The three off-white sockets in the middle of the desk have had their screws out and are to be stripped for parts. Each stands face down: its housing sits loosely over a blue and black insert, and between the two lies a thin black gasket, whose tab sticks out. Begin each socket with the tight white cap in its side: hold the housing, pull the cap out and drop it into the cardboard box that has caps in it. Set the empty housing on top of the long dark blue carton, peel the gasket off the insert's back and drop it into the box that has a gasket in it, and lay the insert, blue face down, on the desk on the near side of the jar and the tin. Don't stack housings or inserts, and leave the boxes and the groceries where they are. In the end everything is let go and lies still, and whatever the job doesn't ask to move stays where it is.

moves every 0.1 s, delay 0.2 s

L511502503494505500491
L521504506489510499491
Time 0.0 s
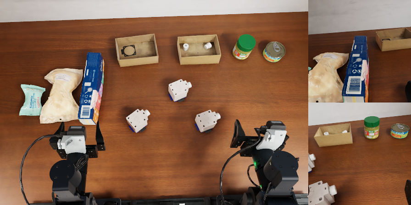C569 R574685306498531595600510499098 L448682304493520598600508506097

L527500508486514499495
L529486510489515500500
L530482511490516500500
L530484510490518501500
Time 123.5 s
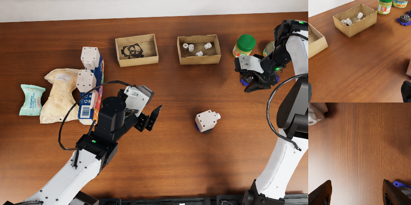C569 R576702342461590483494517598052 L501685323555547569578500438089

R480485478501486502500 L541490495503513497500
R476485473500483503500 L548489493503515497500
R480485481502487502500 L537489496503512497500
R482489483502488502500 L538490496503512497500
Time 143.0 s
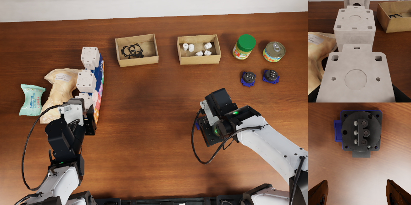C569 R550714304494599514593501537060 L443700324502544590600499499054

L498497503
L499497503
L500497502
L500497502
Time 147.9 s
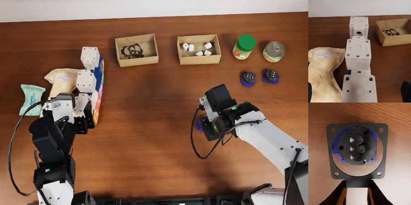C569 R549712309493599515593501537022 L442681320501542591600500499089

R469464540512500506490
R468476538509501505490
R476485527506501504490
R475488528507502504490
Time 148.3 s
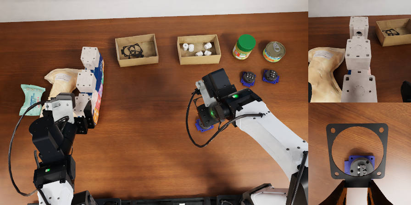C569 R541702320488596525592501539022 L442681320501542591600500499089

R472488533508502505490
R466489539509502506490
R475490529506502504490
R475490528506502504490
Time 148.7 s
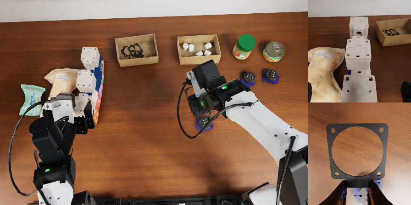C569 R534702329484594530592503539022 L442681320501542591600500499089

R472488533508502505490
R467488539510501506490
R474489529507501504490
R474490529507502504490
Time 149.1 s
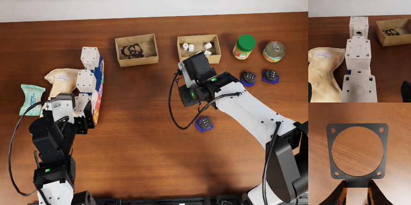C569 R526702339481591536592504539022 L442681320501542591600500499089

R471488533508502505490
R467488539510502505490
R475489529507502504490
R475490529507502503490
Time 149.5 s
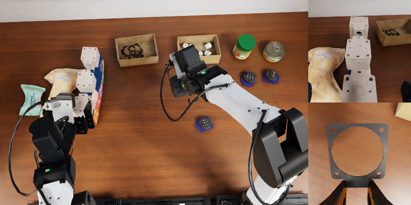C569 R518702348477588541592506539022 L442681320501542591600500499089

R473489533508502504490
R467488539510502505490
R475490529508502504490
R475490529507503503490
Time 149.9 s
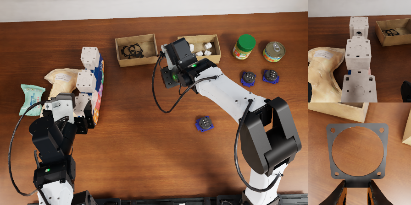C569 R511702357473585546591507540022 L442681320501542591600500499089

R473488532508503504490
R467488538509502505490
R474490528507502504490
R474491528507502503490
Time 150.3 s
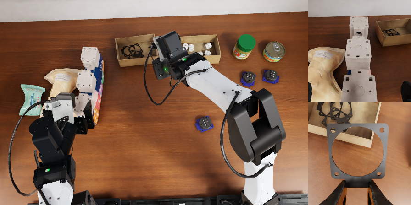C569 R503702366470581551591508540022 L442681320501542591600500499089

R472490532507502504490
R468490536508502504490
R476492526506503503490
R480499520505503503490
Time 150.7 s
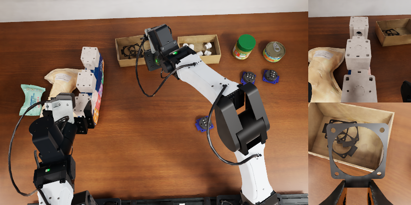C569 R495702376468577556591509541022 L442681320501542591600500499089

R482502517505502503490
R483504517505502503490
R484505514504502502490
R486500511504502502490
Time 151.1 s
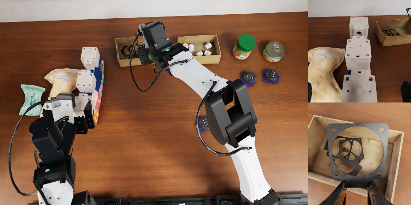C569 R491706382466574558591509541022 L442681320501542591600500499089

R488497509504502502490
R490496507504502502490
R491497506504502502490
R492499505503502502490
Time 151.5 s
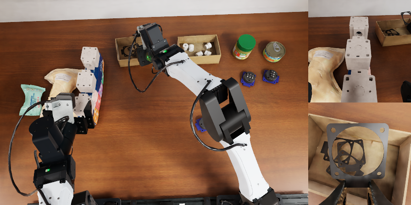C569 R489709383466573559591509541022 L442681320501542591600500499089

R493503502
R494507501
R495507500
R495507499
